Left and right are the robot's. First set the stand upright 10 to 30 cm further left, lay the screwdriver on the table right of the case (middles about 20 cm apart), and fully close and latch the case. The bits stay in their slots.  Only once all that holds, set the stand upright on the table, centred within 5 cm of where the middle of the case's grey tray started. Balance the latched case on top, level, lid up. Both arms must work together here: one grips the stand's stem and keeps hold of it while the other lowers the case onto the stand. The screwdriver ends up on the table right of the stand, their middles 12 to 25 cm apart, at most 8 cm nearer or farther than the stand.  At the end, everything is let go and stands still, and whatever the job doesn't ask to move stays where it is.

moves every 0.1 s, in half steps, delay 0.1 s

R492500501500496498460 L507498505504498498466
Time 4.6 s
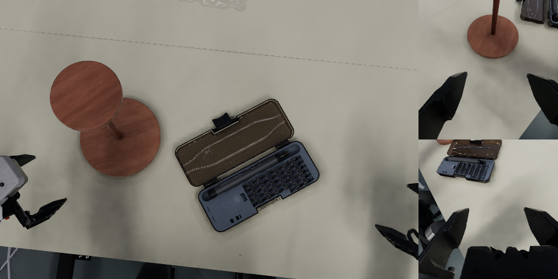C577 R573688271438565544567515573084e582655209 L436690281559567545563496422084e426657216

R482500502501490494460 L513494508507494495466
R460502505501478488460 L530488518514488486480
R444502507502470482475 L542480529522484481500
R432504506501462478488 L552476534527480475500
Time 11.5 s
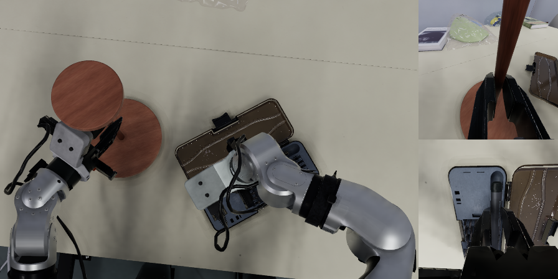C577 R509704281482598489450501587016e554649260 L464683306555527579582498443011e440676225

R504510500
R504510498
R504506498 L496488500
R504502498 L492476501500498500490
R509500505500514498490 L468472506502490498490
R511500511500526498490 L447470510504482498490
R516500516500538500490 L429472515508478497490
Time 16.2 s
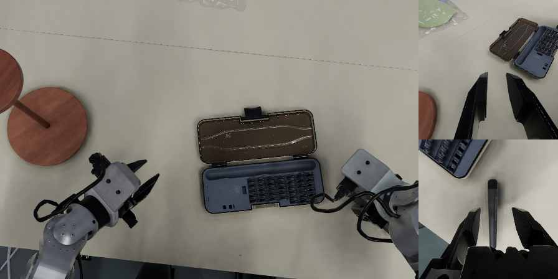C577 R566702276484598515570500572057e582651229 L479687285561552559566506426025e435671220

R477476529524518531517 L577532474483528510500
R474476535526520533507 L577532474483526508500
R477474539528522533500 L575534475481526510500
R479476539524522533500 L574534475481526510500
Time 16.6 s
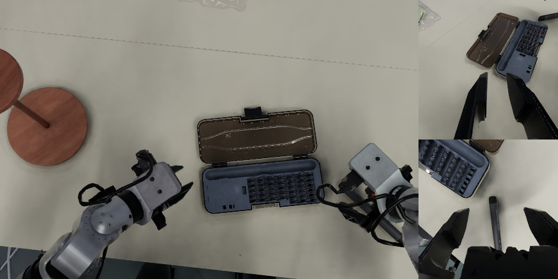C577 R562698280470590530577504564083e581655226 L493690282567559545552505415025e437672231

R479476539522524534500 L572532475483526512500
R479478539520526534500 L558530477485522510500
R478480535516528534500 L548526480487518510500
R480482535512528533500 L533520486491512507500
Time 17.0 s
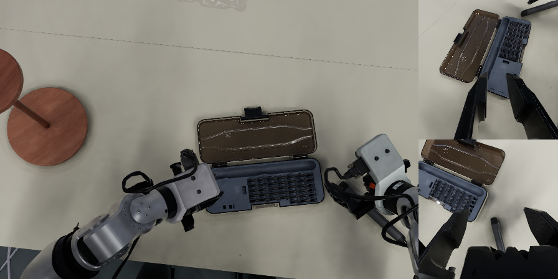C577 R557695287458578547584513553083e578663225 L505694279569565530539501408025e443673242

R480484533510528533500 L523514491493508505500e509492523
R478486535506530534500 L512508497496504502500e498490514
R476486535504530534500 L507502495
R476488535500530534500e463526525 L506500497
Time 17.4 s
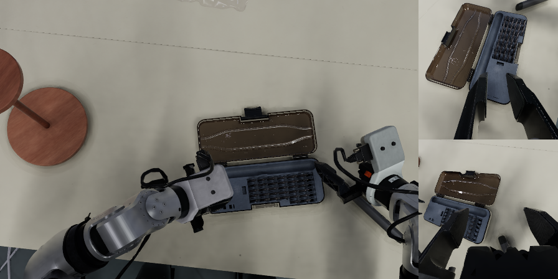C577 R553693294454565560588528538083e571670227 L508696278568569525535500406025e445672246

R478490531498528531500e465520524 L504498500
R480492519497516523500 L504498500
R480494515496512519500
R482496514494512517500
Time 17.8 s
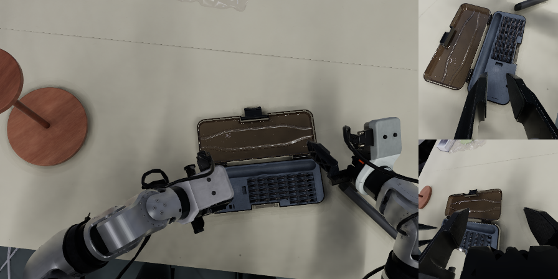C577 R550691299455558568588542523083e565674232 L509696278569568525535499406025e445672246

R476496515494512519500
R483498510495508513500 Le493490505
R483498508495506511500 Le491490505
R481496510495506511500
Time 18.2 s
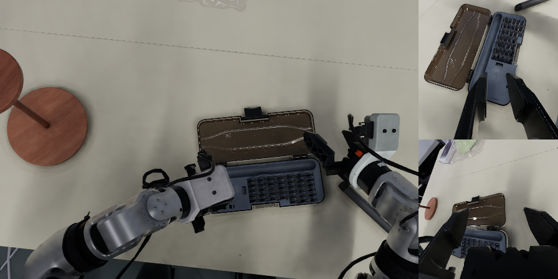C577 R548691302456556570585551514083e560675235 L509696278569568525534500406025e445672246

R479496513495506513500e487500512
R485498510495506509500e497498506
R479494507497502510500
R478492505501498508500
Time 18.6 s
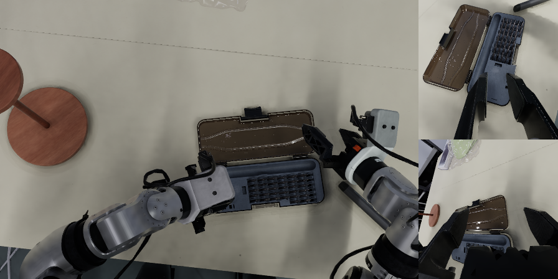C577 R548692304458556571583556505083e558675237 L509696278569568524534499406025e444671247

R480494502502494504500
R484494500502494500500
R484494500502494500500
R482496498502492502500
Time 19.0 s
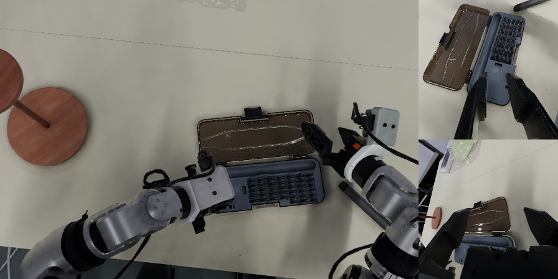C577 R547691305458556571582557504083e557675238 L509696278569568524534499406025e444671247

R482492500502492502500
R486494500502494500500
R492498499
R494500499
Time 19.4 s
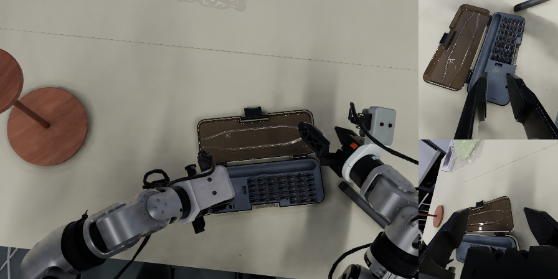C577 R546691305456555571581558506083e557675238 L509696278569568525534499406025e444671247

R498500500
hold
hold
hold
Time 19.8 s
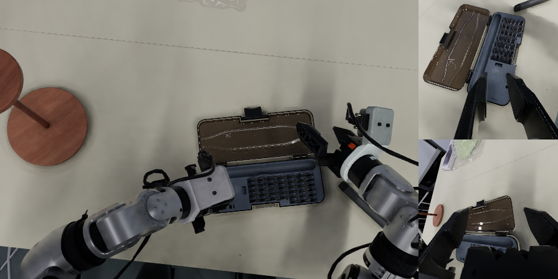C577 R545691304455555570582557507083e557675238 L509696278569568525534499406025e444671247

R498504504 L498508500
R495508507 L496516498
R488520516500498500500 L492532499
R485530522 L488544499
R485544522 L488546497502502500500
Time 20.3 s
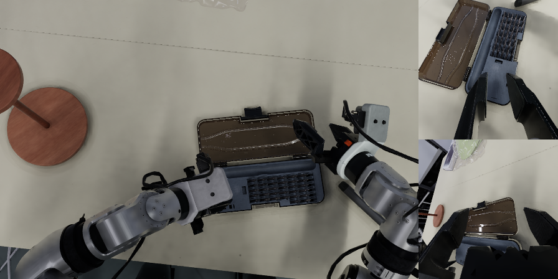C577 R543692306454554570581558509083e557675238 L508699277569568524534498406025e442671245

R488550520e509500493 L489540495
R489548511e509502489 L489532495
R490542503 L485534492
R486526500 L480534488495498507500
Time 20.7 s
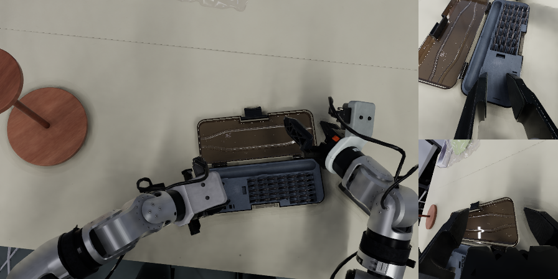C577 R541700309454555570582557508083e558675237 L508703277573564525532500405025e440670242

R486518498 L478534489493498509500
R485510496502496498500 L478534489491498511500
R483506492502492496500 L478532489491498511500
R482500488503486494500 L478532489491496511500
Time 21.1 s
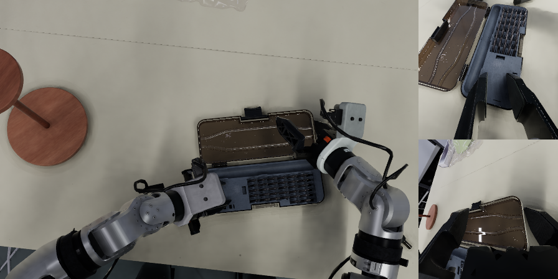C577 R538701309453553570581558511083e557676236 L508703277574562525532501405025e439670241

R484494488505484493500 L476532487492496513500
R484486486509480495500 L476532489492496513500
R484482486512476497500 L476534487492496513500
R484478484512474497500 L476534489492496513500
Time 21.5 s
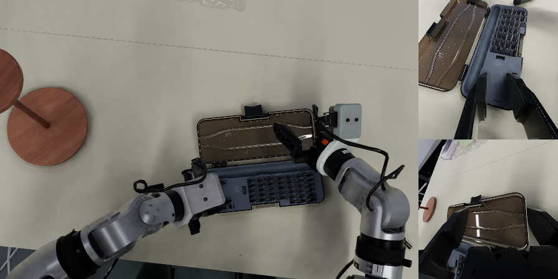C577 R537700308450553568583553520084e560675235 L508703277575561526532501405025e439670240

R486478482514472496500 L476534489492496513500
R485476480513470494500 L476534487492496513500
R487478477511470493500 L478532487492496513500
R489478475511470491500 L487516494490496513500
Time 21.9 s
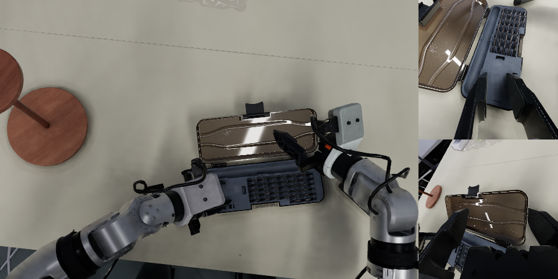C577 R536696305442551563581547536084e564673234 L508703278575561526532501405025e439670241

R491478475511470491500 L496502500490496513500
R495478474513468488500 L475484493489496511500
R497480474514468486500 L456464485495498507500
R503482475516470484500 L441460479498498502500
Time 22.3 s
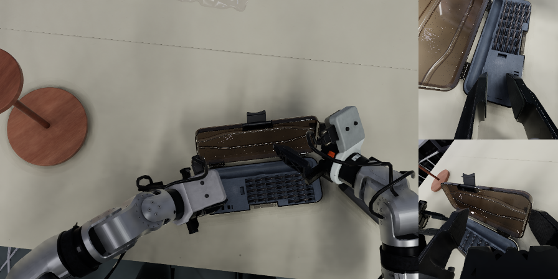C577 R535693300434552554575539554084e569669233 L505702277569568525534500406025e439669241

R505482475518470484500 L439464477502496496500
R505486473516470484500 L434470486507484491500
R507486473516468484500 L435464498514474486500
R509486473516468482500 L437458514518470484525
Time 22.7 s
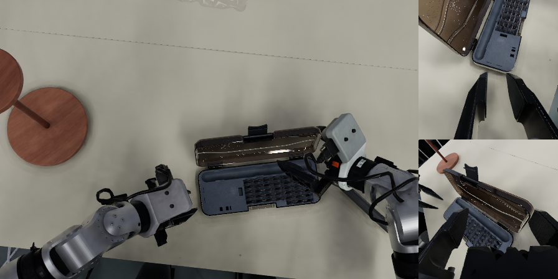C577 R535690295428554545565528571084e574665231 L492699273568568528540498409025e430663232

R511488473516468482500 L433456526520468485525
R511490473516468482500 L431458533523468487513
R513492472516468482500 L429462531521466487500
R514496470516468480500 L425464531521466487500
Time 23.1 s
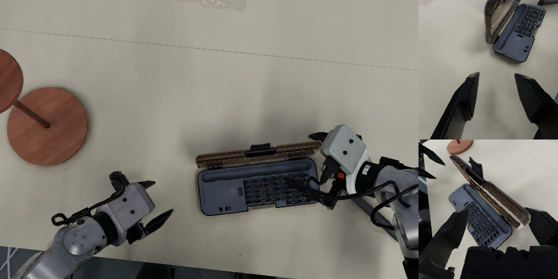C577 R536689290425558533550516585084e577661230 L480694275565559547558501419049e427658217

R516496470518466480500 L421466530519466490500
R514500468514466482500 L419468528519466492500e508488451
R512504468510468483500 L418470524517466492500e511490456
R509510471506470483500 L419474526515466490500
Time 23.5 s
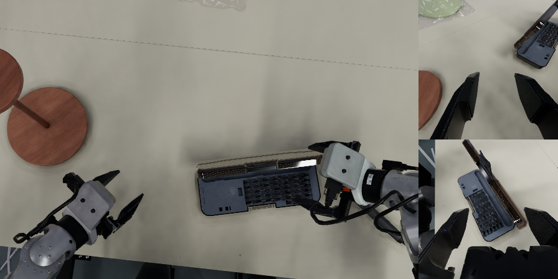C577 R537688283425563521531505595084e579658228 L467689280557549566574504433049e428657207

R509514473502472484500 L419478526515464488500
R507516477502472484500 L419486528513464488500
R510516481502472484500 L419492528511464489500
R488514499496474482500 L419494530511464489500
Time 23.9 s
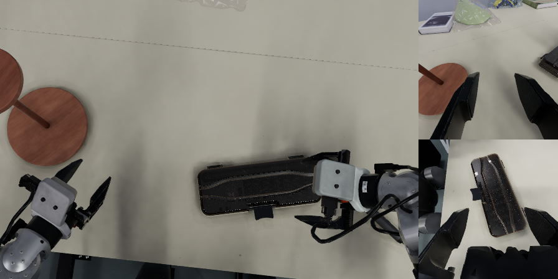C577 R537691277428569506511503599084e579656230 L454685285545538581587504450049e431659203

R464510516488476481500 L419494530511464489500
R451510526481478480500 L417496528511466491500
R455514524477482479500 L421496526509470491500
R476512517484492484500 L443498515503480496500
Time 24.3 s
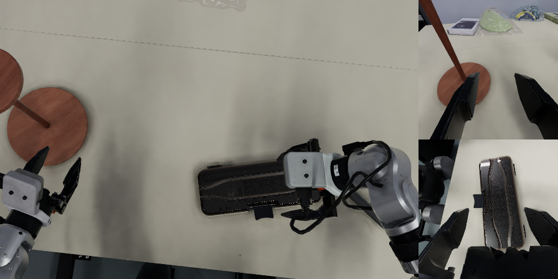C577 R528692279435575488492509599084e575656240 L442684291531529591595500468049e432663204

R488510516488496487500e478478537 L451500512500490498500
R492506515493498491500e484474530 L453500512
R482502516493496495500 L453498514
R485504512496498497500 L463498507
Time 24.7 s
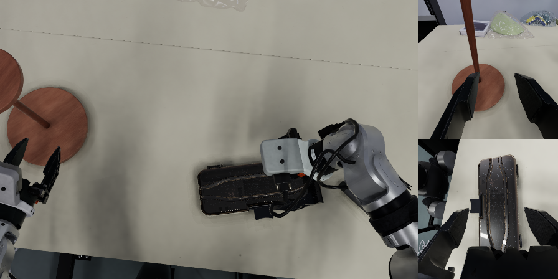C577 R524693281443579478487518597084e569653248 L434684295526528593596499474049e432664207

R492500513 L468498504
R497496512500502498500 L472496505
R497494512e495482511 L474496505
R498494514502502500500e497478510 L476496503
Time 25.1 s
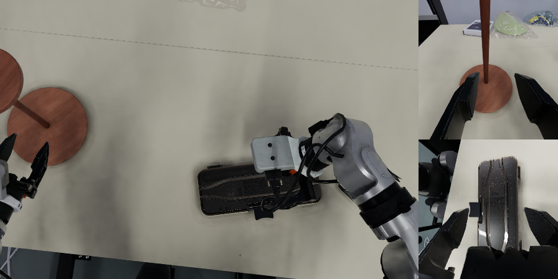C577 R522694281445579474485521597084e567652251 L429684296525528593597498474049e431663210

R495494511 L478496503
R495496511 L478494505
R497494510 L478496503
R497492512 L482496500
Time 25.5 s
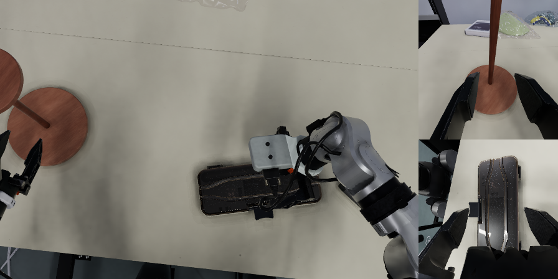C577 R522695281446580473485522596084e567650252 L427684298525528593597498474049e430663211

R497492512 L488496497
R497492512 L492496497
R499492512 L494494499
R499494508 L494496499
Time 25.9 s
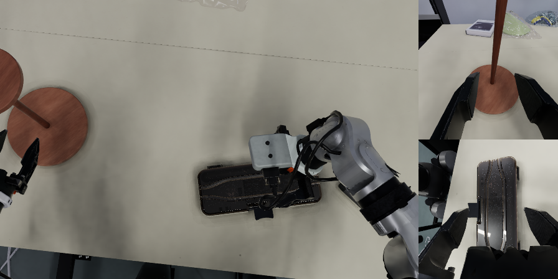C577 R522694282445579474485521597084e567650252 L426684298525528593597498474049e430663212

R501496506 L494496497
L494498497
L496498498
hold
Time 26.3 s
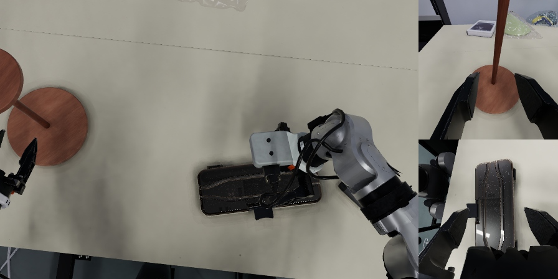C577 R522694282444579475486520597084e567650252 L425683298525528593597499475049e430663212

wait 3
R500504496
R497510494
R497522492
R497534490
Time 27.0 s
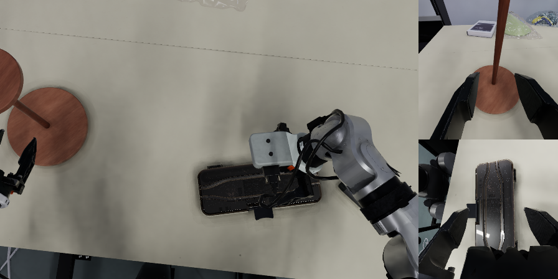C577 R521694282444579475486520597084e567650252 L425683298525528593597499475049e430663212

R499538488
R503540490
R505528487
R504518485e509494495
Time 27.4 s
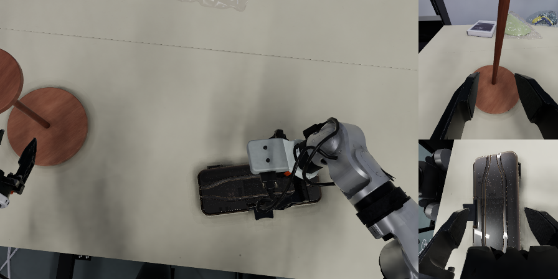C577 R521699281444579475486520597084e567653251 L425683298525528593597499475049e430663212

R505514487508500499500e517494488
R501516488512500503500
R495516491517498504500
R497518494519498504500
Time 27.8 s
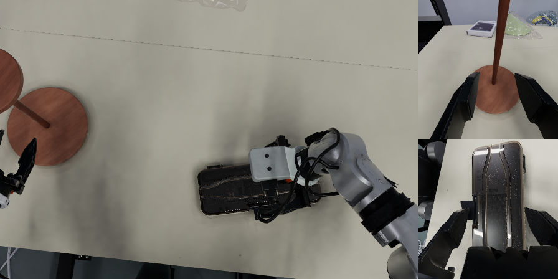C577 R522702280444580480486514598084e569653249 L425683298525528593597499475049e430663212

R498518496516498502500
R500520498516500502500
R500514498512500501500
R500510498508500501500
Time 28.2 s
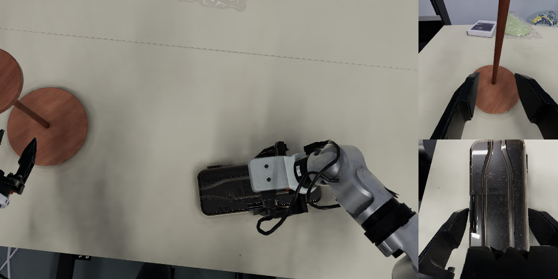C577 R521705280443581488486505599084e570654246 L425683298525528593597499475049e430663212

R500506498504500502460
R502506496502500500460
R502504496500500500460
R502504496500500500460
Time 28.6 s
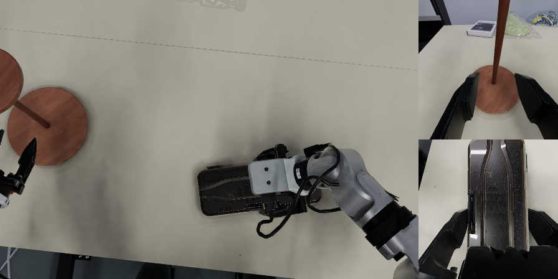C577 R521705280442581490486501599080e571655246 L425683298525528593597499475049e430663212

R502506496500500500460
R502506496
R502504496
R502504496498500500514
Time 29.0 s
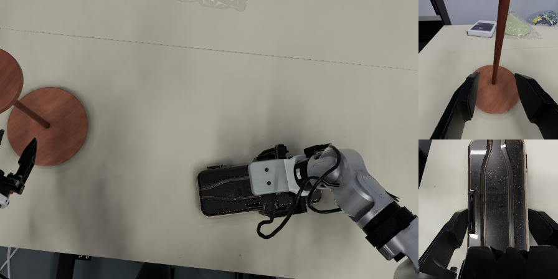C577 R521705280442581491485501599080e571655245 L425683298525528593597499475049e430663212

R502504496498500498505
R502504496
hold
hold
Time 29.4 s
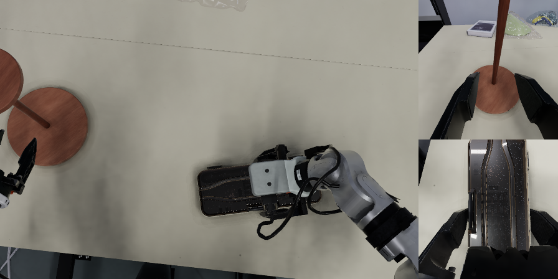C577 R522706279443581491486501599083e571655245 L425683298525528593597499475049e430663212

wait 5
L503500506
L505500511
L511500527
L515502537
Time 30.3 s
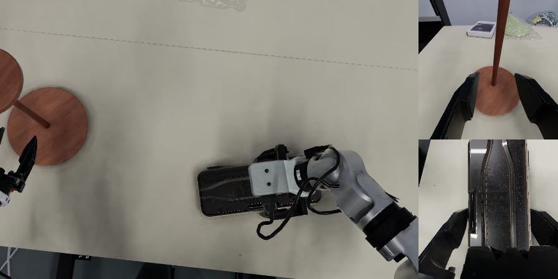C577 R522706279443581491486502599083e571655245 L426683299525528593597499474049e430663213

L509504527
L509508523
L509506523
L509504527
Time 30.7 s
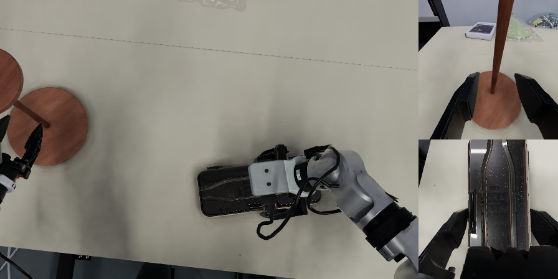C577 R521706279443581490486502599083e571655245 L428682304525527593597498474049e429664217

L506506519
L504506518
L506504515
L506502517
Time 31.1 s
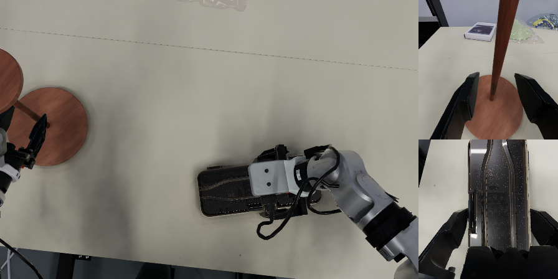C577 R521706279443581490486502599083e571655245 L429683308525528593597498474049e429664221

L506502515
L504502514
L503502512
R500500500500500502460 L503500510500500502460
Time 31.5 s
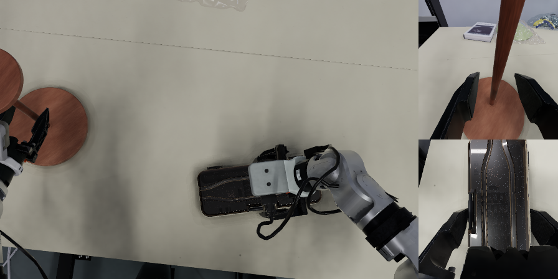C577 R521706279443581490486502599083e571655245 L429683310525528593597497474049e430664223

R500500500500500502460 L505500505500500502460
R500500502500500500460 L502500504500500502465
R502502502500502500460 L504500503500502502484
R502502502500502500460 L504500502500502502489
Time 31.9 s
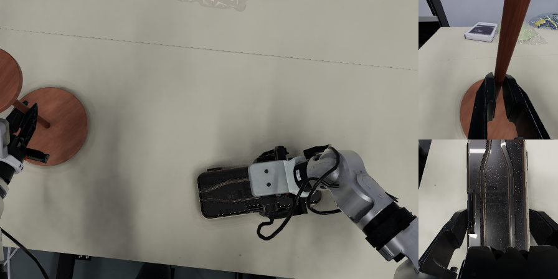C577 R521706279443581490485501599080e571655245 L429683311524528593597498475011e430664224

L504500503500502502489
L504500502500502502489
hold
hold
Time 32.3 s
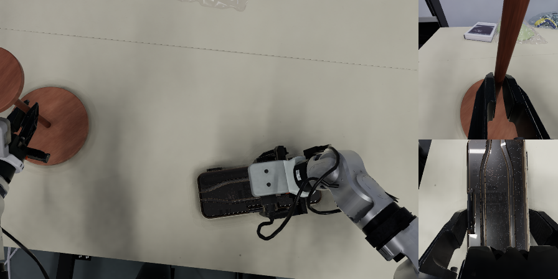C577 R521706279443581490485501599080e571655245 L429683311525528593597499475011e430664224

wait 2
R500494500
R500486500
R500464498 L504486500
R498442498 L508474499
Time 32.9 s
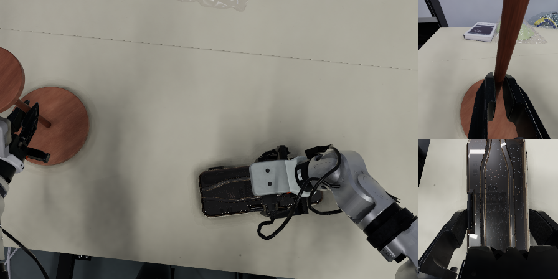C577 R522705279443582491487502599080e572654245 L430683311525529593597499474011e430664224

R492420501500504502490 L525472493502504500490
R490412499500512504490 L539470491506506497490
R492424497500514502490 L541472491506508497490
R492422497500514502490 L543480491506510497490
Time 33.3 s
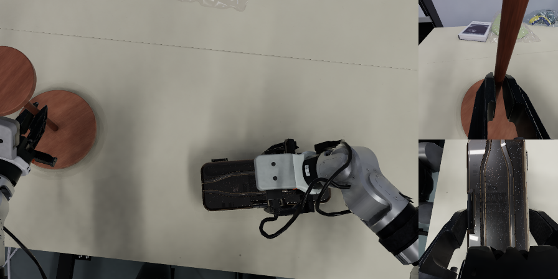C577 R523694280443582495493501600080e574648245 L435681309529530591595500470011e429663222

R490416499500516502490 L549486488504512498490
R494416501500516502490 L549488490504514498490
R494418499500516502490 L553492488503516496490
R496416500500518502490 L555494485503516496490
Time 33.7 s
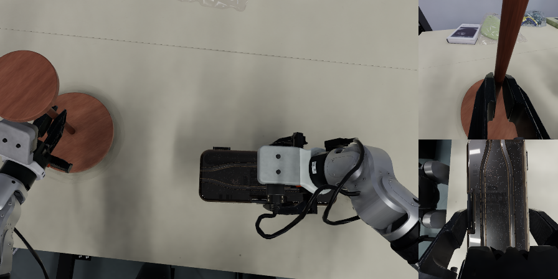C577 R522680281443582501504501600080e576642245 L443679307536530588593500462011e429663221

R498420500500518502490 L553492486504514498490
R498418500500518502490 L555492487504516498490
R500416500498520502490 L555494487502516496490
R500420500500520502490 L551496486502514496490
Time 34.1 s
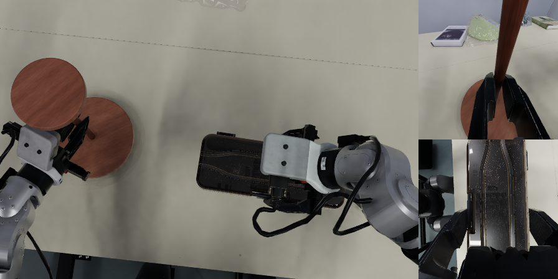C577 R522666281443582508515501599080e575635246 L453679304545530584588500453011e429663220

R500422500498520500490 L553492486502514496490
R502420502498522500490 L557490487504516498490
R502422502498520502490 L553494488502514498490
R502426502496520502490 L561492487504518498490
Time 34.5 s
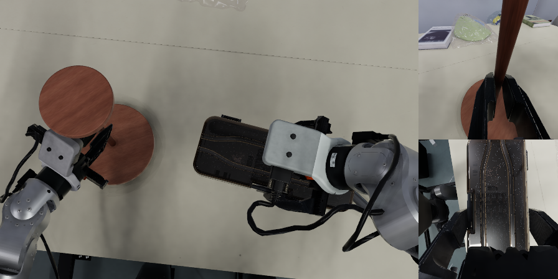C577 R522652282445582515526500596080e572627248 L462679301554530579583499444011e429664220

R500422502496520502490 L567494484504520498490
R500444502496514500490 L551494488504514498490
R504458503496510500490 L553494486502514498490
R505460505 L563494484502518498490
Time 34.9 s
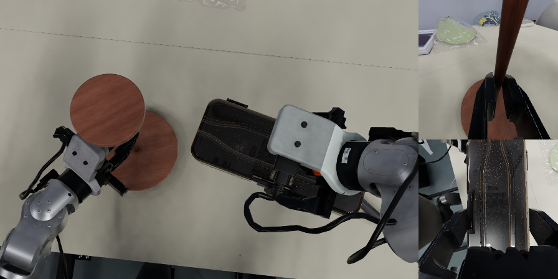C577 R521640281446582520535501594080e569619248 L472679299562529573576499435011e430664222

R505462505e492458481 L578494480502524498490
R505474505e496466480 L580498478502524498490
R502490502 L580498476502522498490
L580498476502522498490
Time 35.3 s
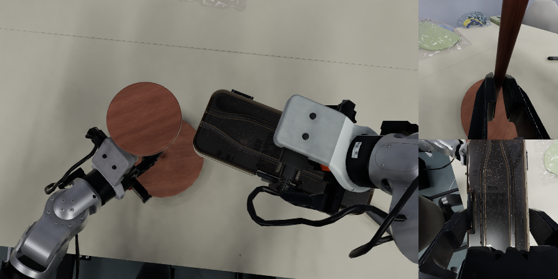C577 R522634282446582521536501593080e568613245 L485678295572529563566499425011e431666226

R500498504 L582498476502524498490
R500496502 L582498476500524498490
R500494502 L582500476500524498490
R500496502 L581500474500524498490
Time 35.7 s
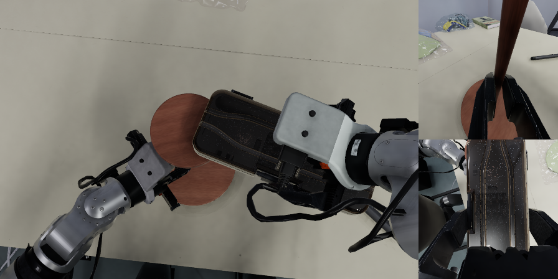C577 R522634282446582520536502593080e568612245 L499678291581528552554499416011e434668233

Re501486488 L581500474500524498490
Re500486486 L583500474500524498490
L580500476500522498490
R498506500 L570502479500518498490
